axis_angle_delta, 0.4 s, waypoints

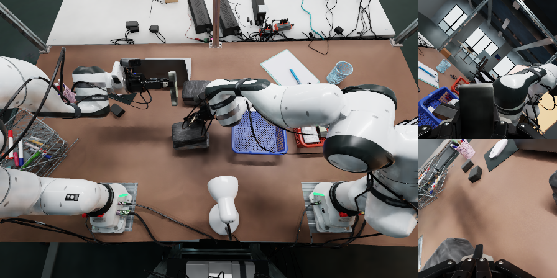R 374 166 115, 2 82 -57, 67 -43 -60, 0. L 432 192 334, -1 -100 0, -70 0 72, 42. Camera -11 34 933, 32 2 -95, 0 -100 -2

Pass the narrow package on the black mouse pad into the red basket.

right position: -0.8 -1.0 0.1; rotation: -0.24 -0.56 0.79 2.1; gripper: 0.0
left position: 0.1 0.0 0.0; rotation: -0.72 -0.69 0.06 0.5; gripper: 0.2
